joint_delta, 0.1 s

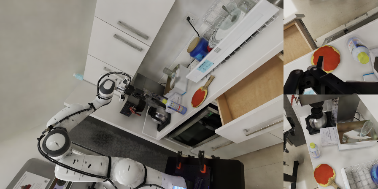R joints -1 -16 9 -127 -2 109 20, 458 57 341, -4 -6 -100, 22 97 -7, 87. Camera 0 -766 542, 49 86 -16, 30 -34 -89

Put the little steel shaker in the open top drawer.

R502518505508493516497461
